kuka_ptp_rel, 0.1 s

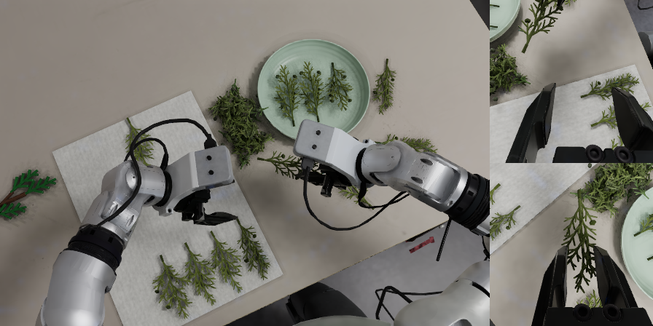R joints -33 -70 26 -25 65 56 17, 286 -121 95, 43 51 -74, 79 -61 3, 23. L joints -87 48 -99 18 -64 0 -61, 278 3 105, -23 -70 -68, -96 28 4, 51. Camera 89 54 926, 27 -11 -96, -36 -93 0

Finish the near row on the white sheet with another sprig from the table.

R: PTP_REL {A1 -0.53, A2 0.08, A3 0.72, A4 -0.59, A5 -0.48, A6 0.06, A7 1.25}
R: GRIP(0.0)
L: PTP_REL {A1 -0.10, A2 -0.54, A3 0.17, A4 0.26, A5 0.08, A6 -0.19, A7 -0.25}
L: GRIP(52.2)
